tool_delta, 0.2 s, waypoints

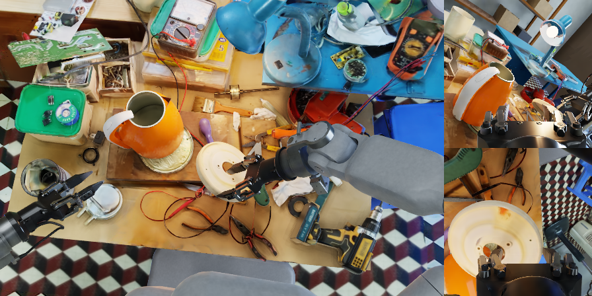R 4 1105 228, -73 68 -8, -27 -39 -88, 66. L -281 1033 225, 74 28 61, 63 -60 -49, 56. Camera 1302, 0 96 27, 100 0 0

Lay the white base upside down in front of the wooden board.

R490512496493491505459 L481511519491502490495
